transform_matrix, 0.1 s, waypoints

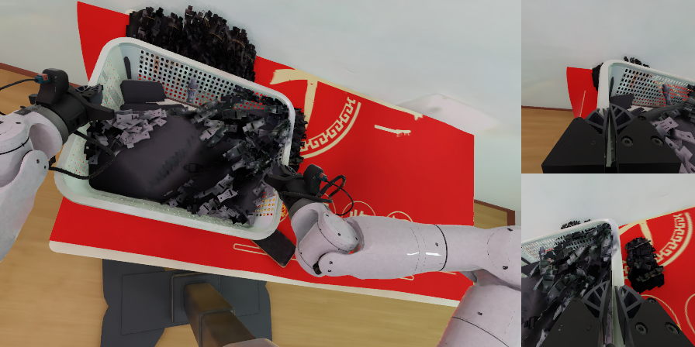R 440 -94 201, 73 1 -69, -24 -93 -27, 4. L 602 303 207, 71 -36 -61, -24 -93 27, 3. Camera 310 197 877, 16 -33 -93, -6 -94 33
right matrix: 0.644 -0.242 0.726 0.440 -0.360 -0.933 0.009 -0.094 0.675 -0.268 -0.688 0.201; gripper: 0.004
left matrix: 0.664 -0.236 0.709 0.602 0.051 -0.932 -0.358 0.303 0.746 0.273 -0.607 0.207; gripper: 0.003

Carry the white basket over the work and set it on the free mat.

right matrix: 0.619 -0.235 0.749 0.449 -0.374 -0.927 0.019 -0.085 0.690 -0.292 -0.662 0.205; gripper: 0.000
left matrix: 0.662 -0.247 0.708 0.604 0.060 -0.924 -0.378 0.302 0.747 0.293 -0.597 0.204; gripper: 0.000
